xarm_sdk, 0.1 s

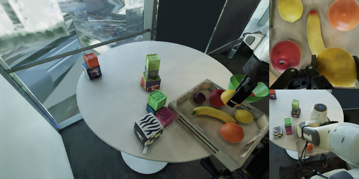R 374 -6 153, 2 1 -100, -20 98 1, 54. Camera 324 438 505, 58 -38 -72, -55 -83 -1
arm.set_servo_cartesian([373.6, -5.5, 153.1, 179.5, 1.3, -168.3])
arm.set_gripper_position(524)

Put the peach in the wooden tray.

arm.set_servo_cartesian([378.8, 32.1, 120.1, 179.8, 1.1, -171.8])
arm.set_gripper_position(136)
